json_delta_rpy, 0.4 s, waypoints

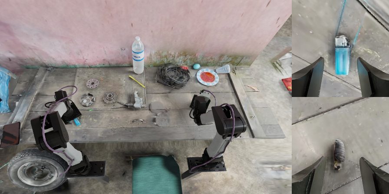R 395 -381 22, 81 -41 -42, -43 -90 3, 54. L 298 456 24, 26 19 -95, 60 -80 0, 54. Camera -160 27 977, 54 -3 -84, -4 -100 1

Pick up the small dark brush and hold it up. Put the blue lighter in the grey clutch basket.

{"right": {"position": {"x": 1.7, "y": 0.8, "z": -5.8}, "rotation": {"roll": -0.1, "pitch": -1.8, "yaw": -0.8}}, "left": {"position": {"x": 3.6, "y": -0.4, "z": -7.2}, "rotation": {"roll": 0.5, "pitch": -0.6, "yaw": -0.5}}}
